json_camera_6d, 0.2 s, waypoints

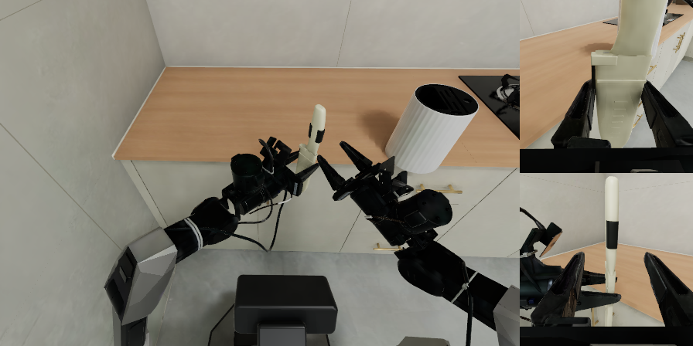R 147 -39 507, -57 -78 27, 80 -45 40, 64. L 109 -30 595, 79 -46 40, 61 59 -54, 48. Camera 753, -1 -66 -75
{"right": {"position": [0.147, -0.039, 0.507], "rotation": [0.187, -0.445, -0.876, 0.802, -0.445, 0.398], "gripper": 0.064}, "left": {"position": [0.109, -0.030, 0.595], "rotation": [-0.007, -0.671, -0.741, 0.609, 0.585, -0.535], "gripper": 0.048}}

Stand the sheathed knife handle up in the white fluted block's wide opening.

{"right": {"position": [0.145, -0.039, 0.508], "rotation": [0.187, -0.450, -0.873, 0.796, -0.452, 0.403], "gripper": 0.064}, "left": {"position": [0.109, -0.030, 0.595], "rotation": [-0.007, -0.670, -0.742, 0.609, 0.586, -0.535], "gripper": 0.005}}
